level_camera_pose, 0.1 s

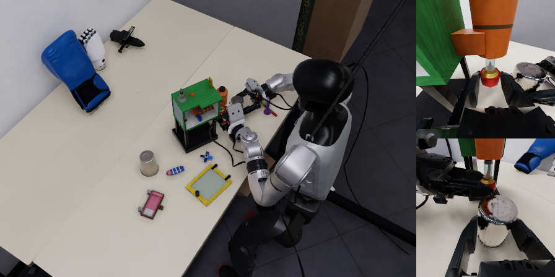R 97 1190 935, -87 30 -39, -41 0 91, 53. L 43 1158 897, -47 16 87, 88 3 47, 35. Camera 1237, 0 83 56, 100 0 0
R524797484413530461459500591053 L511790474453516587588503547035

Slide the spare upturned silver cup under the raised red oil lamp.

R524797484413531461459500591012 L511788474453516587588503547000
